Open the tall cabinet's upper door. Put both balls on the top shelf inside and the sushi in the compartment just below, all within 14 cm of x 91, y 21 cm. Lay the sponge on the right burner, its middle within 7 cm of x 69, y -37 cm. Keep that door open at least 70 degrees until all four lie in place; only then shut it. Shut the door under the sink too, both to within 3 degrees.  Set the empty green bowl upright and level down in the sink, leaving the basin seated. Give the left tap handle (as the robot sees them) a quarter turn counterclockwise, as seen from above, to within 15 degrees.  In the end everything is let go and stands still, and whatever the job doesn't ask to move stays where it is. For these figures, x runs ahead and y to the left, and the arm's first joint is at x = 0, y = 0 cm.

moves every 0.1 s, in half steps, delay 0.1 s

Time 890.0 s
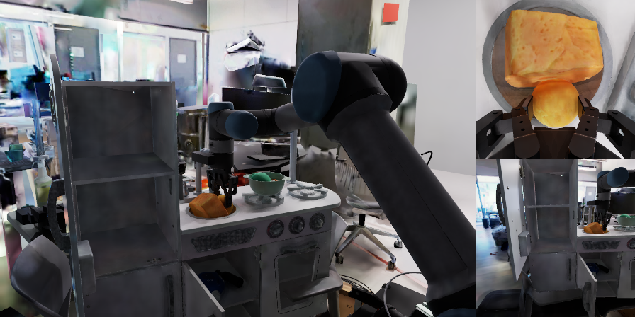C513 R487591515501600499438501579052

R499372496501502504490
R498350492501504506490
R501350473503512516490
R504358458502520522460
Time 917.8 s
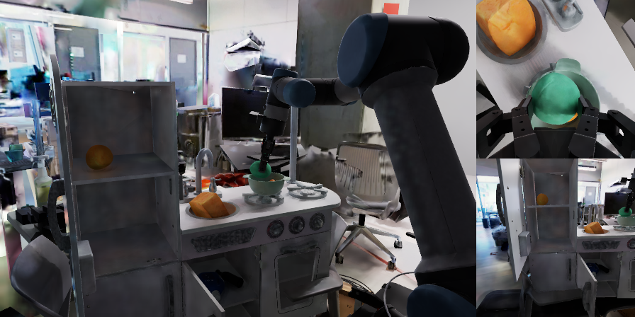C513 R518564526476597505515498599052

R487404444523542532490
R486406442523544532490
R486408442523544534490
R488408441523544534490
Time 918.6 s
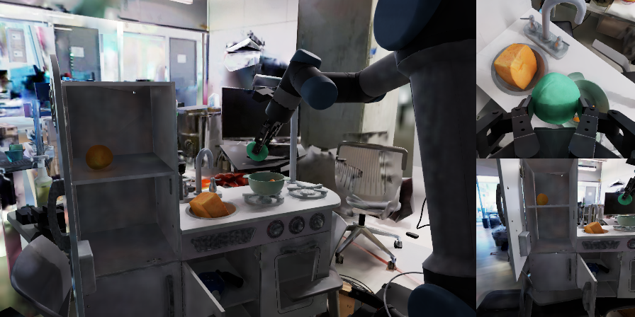C513 R515548514460587528546492589052

R501476496505504503490
R502478498
R502480498
R502486500
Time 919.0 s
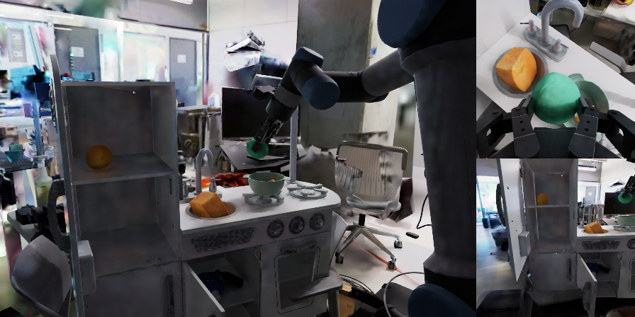C513 R515546513459586530547492588052

R500492500
hold
hold
hold
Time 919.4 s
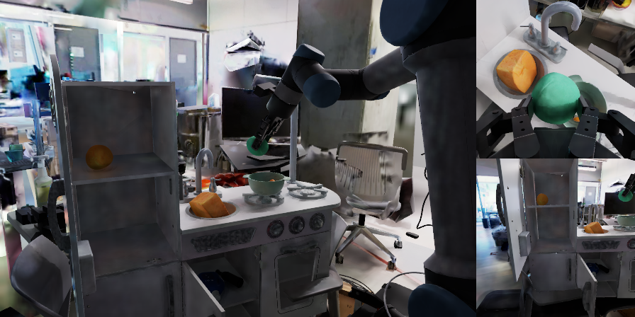C513 R515545513459586531547491588051

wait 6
R500504500
R500504500
R500504500
hold
hold
hold
hold
hold
R485502487
R444506452501500496490
R386510398501502494490
R328512332504504491490
R350506350504504491490
R324502303509504492490
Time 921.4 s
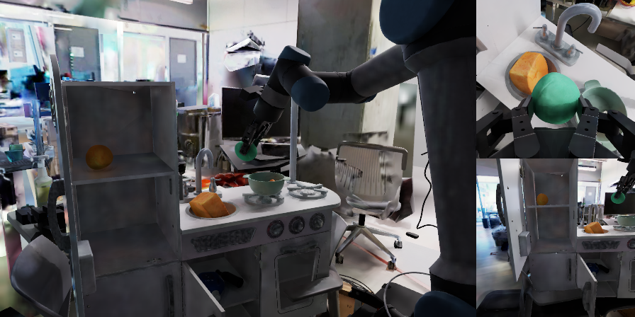C513 R500548500462587531548490587051

R314498264511506494490
R353494303509504496490
R351490273512506500490
R365486264515506503490
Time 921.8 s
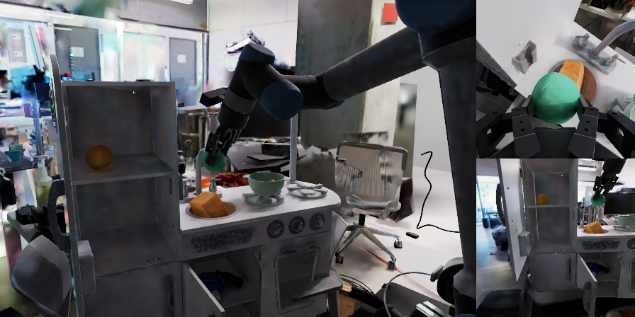C513 R480549476465587534549485586051

R399486312513506504490
R415484317513506506490
R439484357509504506490
R461484398507504505490
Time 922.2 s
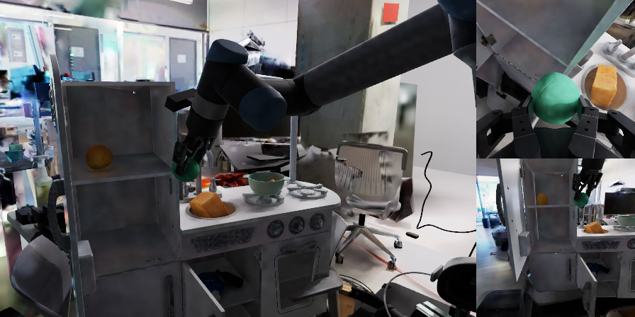C513 R467549452466585539551482584051

R477484435505502503490
R489486465
R496486482
R500488492
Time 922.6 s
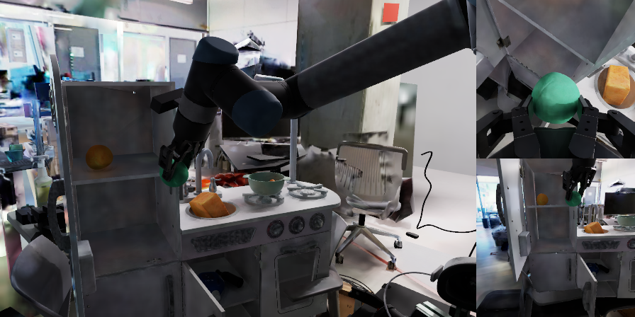C513 R464549445465584541551481584051

R501488496
R502488498
R502490498
R502494500
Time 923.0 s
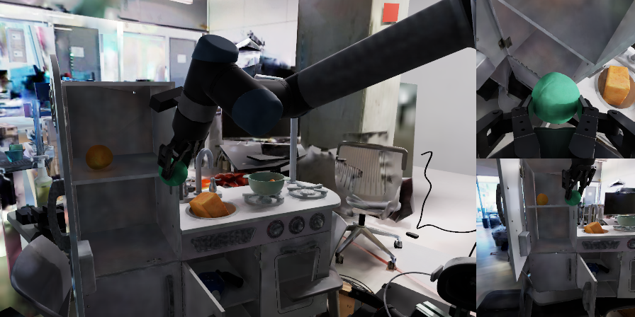C513 R464547444465584541552481583051

hold
hold
hold
hold
